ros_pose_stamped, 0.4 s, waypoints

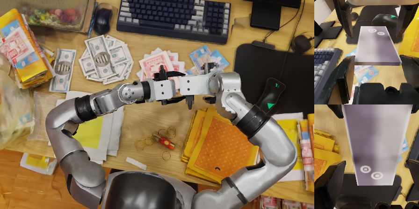R 328 -99 153, 26 16 -95, 93 24 29, 75. L 307 -39 161, 37 -84 -39, -92 -26 -30, 55. Camera 80 -8 944, 20 4 -98, 19 -98 0
right_pose: {position: {x: 0.3282, y: -0.0990, z: 0.1534}, orientation: {x: 0.599, y: 0.786, z: 0.144, w: 0.053}}
right_gripper: {position: 0.0752}
left_pose: {position: {x: 0.3072, y: -0.0388, z: 0.1605}, orientation: {x: 0.612, y: -0.565, z: 0.507, w: 0.220}}
left_gripper: {position: 0.0549}

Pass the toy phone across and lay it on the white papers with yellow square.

right_pose: {position: {x: 0.3250, y: -0.1059, z: 0.1685}, orientation: {x: 0.599, y: 0.786, z: 0.144, w: 0.054}}
right_gripper: {position: 0.0760}
left_pose: {position: {x: 0.3078, y: -0.0387, z: 0.1612}, orientation: {x: 0.612, y: -0.564, z: 0.508, w: 0.221}}
left_gripper: {position: 0.0418}
